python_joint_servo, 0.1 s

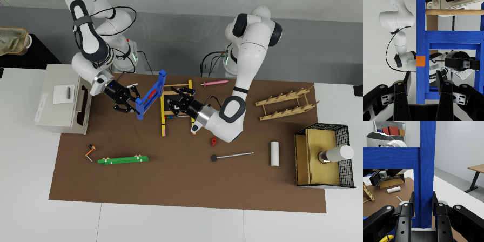R joints 47 -27 -28 -130 86 152 -107, 553 -150 461, 56 82 -16, 83 -56 4, 29. L joints -10 19 -10 -83 -79 73 -74, 475 -27 463, -56 -82 -11, 83 -56 3, 46. Camera 875 42 1449, -27 -1 -96, -4 100 0
right.servo_j([0.815, -0.466, -0.489, -2.272, 1.505, 2.649, -1.873])
right.gripper.move(0.029)
left.servo_j([-0.178, 0.329, -0.171, -1.442, -1.371, 1.280, -1.299])
left.gripper.move(0.046)

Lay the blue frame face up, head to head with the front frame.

right.servo_j([0.813, -0.469, -0.490, -2.275, 1.503, 2.650, -1.873])
right.gripper.move(0.000)
left.servo_j([-0.199, 0.304, -0.177, -1.483, -1.375, 1.313, -1.283])
left.gripper.move(0.045)
